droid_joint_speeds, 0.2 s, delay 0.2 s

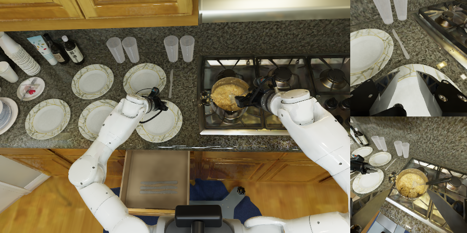R joints 78 -38 -64 -103 132 46 -5, 528 -216 310, 65 28 -70, 39 -92 0, 84. L joints 6 -44 -6 -76 -86 51 1, 657 161 57, 56 -30 -77, -49 -87 -1, 39. Camera 0 6 1144, 46 7 -88, 0 -100 -8

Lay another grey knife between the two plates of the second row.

[0.00, 0.00, 0.00, 0.00, 0.00, 0.00, 0.00, 0.00, -0.19, 0.42, 0.27, -0.25, 0.67, -0.27, -1.05, 0.53]
